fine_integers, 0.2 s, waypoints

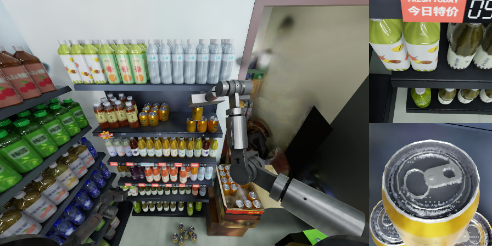R 744 -83 204, 79 17 -59, 21 -98 0, 63. L 628 541 -545, 73 1 -68, 1 -100 0, 96. Base. Camera 55 0 532, 83 1 -56, 0 -100 -1
74433,-8277,20420,-26986,-2918,-13788,6297,62794,54093,-54514,-28774,-187,-12533,9585,0,0,0

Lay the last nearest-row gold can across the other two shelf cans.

71350,-8981,22936,-26988,-2916,-13768,6145,62727,54117,-54711,-28768,-158,-12534,9589,4,-1,3
